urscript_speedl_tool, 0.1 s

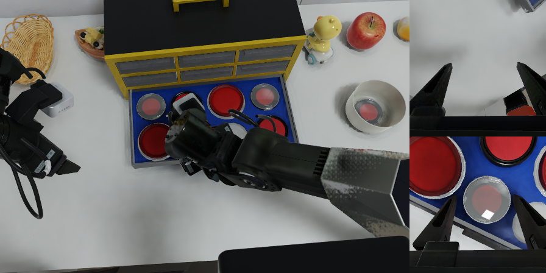R -17 610 211, -31 82 49, 83 -1 55, 71. L -253 521 157, 12 99 12, 80 -2 -60, 84. Camera 656, 0 94 34, 100 0 0

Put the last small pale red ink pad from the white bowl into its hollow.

speedl(in_tool([0.024, -0.011, -0.061, 0.00, 0.00, 0.00]), a=5) # right
rq_move(59) # right
speedl(in_tool([0.000, 0.000, 0.000, 0.00, 0.00, 0.00]), a=5) # left
rq_move(23) # left
